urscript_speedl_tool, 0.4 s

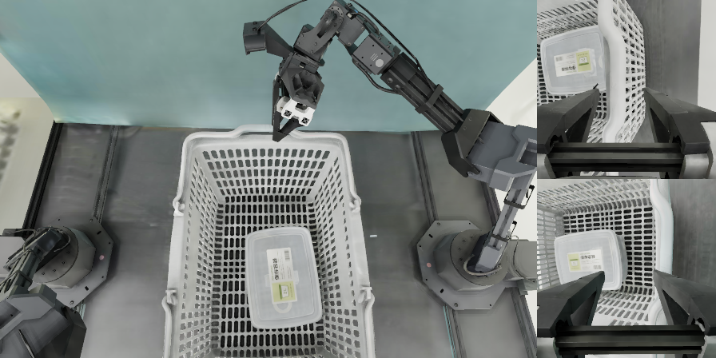R 24 524 333, -41 82 -40, 0 43 90, 42. L -4 549 -131, 43 82 37, -2 42 -91, 41. Camera 840, 2 92 40, 100 -2 0

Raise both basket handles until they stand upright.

speedl(in_tool([-0.001, 0.067, 0.010, 0.00, 0.00, 0.01]), a=5) # right
rq_move(89) # right
speedl(in_tool([0.000, 0.000, -0.001, 0.00, 0.00, 0.00]), a=5) # left
rq_move(89) # left
